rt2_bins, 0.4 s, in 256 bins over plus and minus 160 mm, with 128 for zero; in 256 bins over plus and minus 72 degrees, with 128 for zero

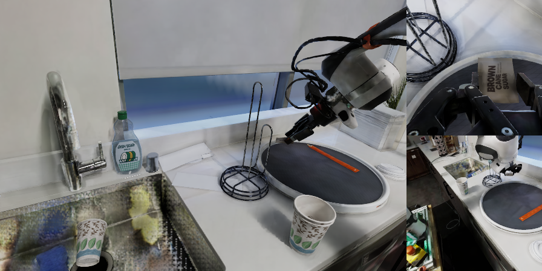R 696 -14 143, 45 43 -78, 73 -68 4, 46. Camera 139 556 477, 83 -36 -42, -37 -93 5

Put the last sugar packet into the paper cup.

0 49 180 155 105 147 154 236
